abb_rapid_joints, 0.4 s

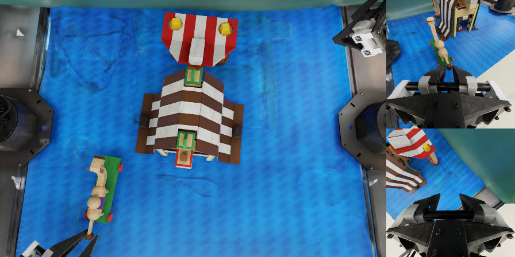R joints -39 -41 38 0 66 0, 152 -282 234, 28 34 -90, 76 -65 -1, 57. L joints -71 29 11 42 94 -142, -255 230 73, 72 -46 -52, -55 -84 -1, 14. Camera -138 9 678, 20 0 -98, 1 -100 0
T_ROB_R: MoveAbsJ [-39.4,-40.7,38.4,0.4,66.4,0.1], vmax, fine, tool0;
T_ROB_R: g_MoveTo 57.3;
T_ROB_L: MoveAbsJ [-71.2,28.6,11.2,42.2,94.3,-142.1], vmax, fine, tool0;
T_ROB_L: g_MoveTo 14.1;

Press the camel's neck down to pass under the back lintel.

T_ROB_R: g_MoveTo 58.4;
T_ROB_L: MoveAbsJ [-63.5,36.8,-3.8,46.6,96.7,-134.5], vmax, fine, tool0;
T_ROB_L: g_MoveTo 0.0;
